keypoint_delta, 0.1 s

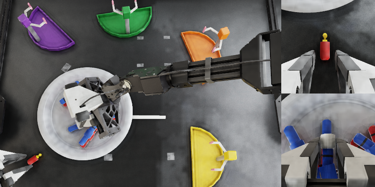R -154 762 147, -64 72 -27, -40 -1 92, 19. L -293 769 41, 53 77 36, 57 -1 -82, 25. Camera 802, 0 96 28, 100 0 0

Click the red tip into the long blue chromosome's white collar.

R506513500498504517513505483 L503508503503500496497500503
